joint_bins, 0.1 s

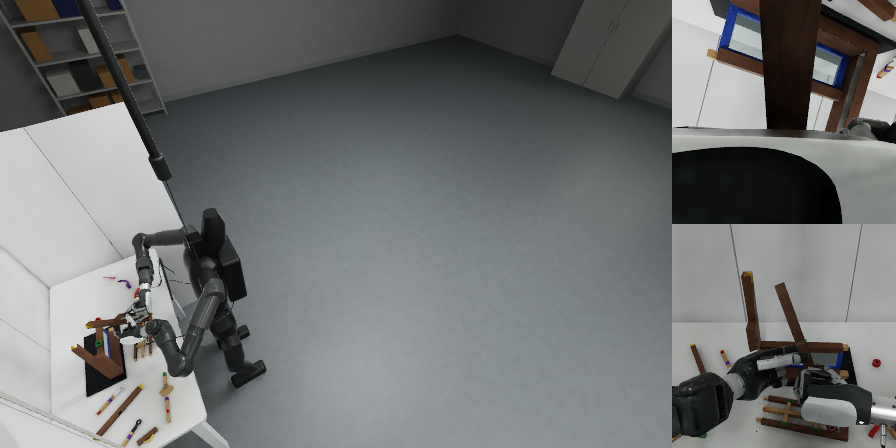R joints -56 -47 85 -27 -126 4 8, 421 -10 194, 95 14 -28, -22 94 -28, 21, tips -58 132 172, -53 176 166, -41 122 106, -58 127 97, -85 124 93. L joints -51 43 -68 -32 -97 3 59, 436 12 230, 15 -98 16, 86 5 -51, 60, tips -4 112 189, -5 193 182, 5 124 115, 24 130 113, 45 130 116. Camera -29 1224 1692, -37 -59 -72, -84 53 0

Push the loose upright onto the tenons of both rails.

128 128 128 128 128 128 128 59 128 128 128 128 128 128 128 128 128 128 128 128 128 128 128 128 128 128 128 128 128 128 93 128 128 128 128 128 128 128 128 128 128 128 128 128 128 128
